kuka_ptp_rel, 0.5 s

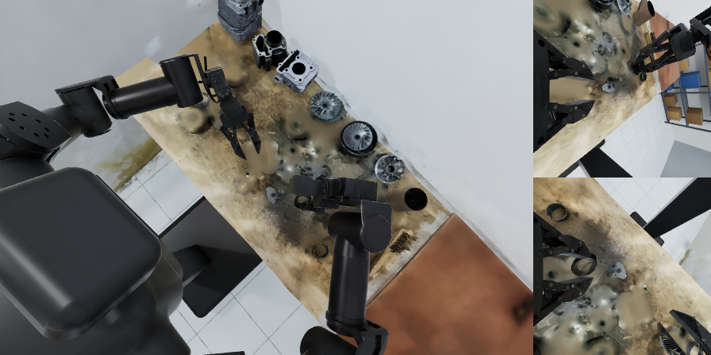R joints -43 -42 49 -97 17 -1 95, 390 -144 124, -21 23 -95, 74 67 0, 38. L joints -19 39 -27 -103 -1 11 -83, 360 76 136, -19 -73 -66, -95 29 -5, 39. Camera 242 -123 912, 13 13 -98, 74 -67 1

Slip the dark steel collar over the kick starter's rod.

R: PTP_REL {A1 -4.84, A2 2.45, A3 5.12, A4 4.31, A5 -1.73, A6 -3.38, A7 -0.99}
R: GRIP(16.2)
L: GRIP(39.7)
